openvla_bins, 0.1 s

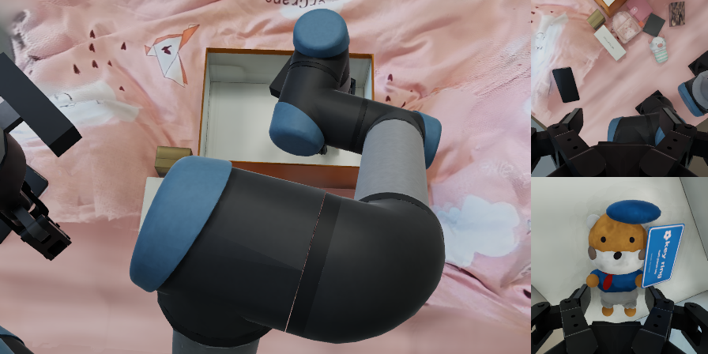R 116 -79 1134, 14 41 90, 55 -79 28, 61. L -235 32 634, 0 33 94, 70 67 -23, 85. Camera 1071, 0 -33 -94

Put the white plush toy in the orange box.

125 122 111 128 129 131 188 128 128 128 128 128 128 255
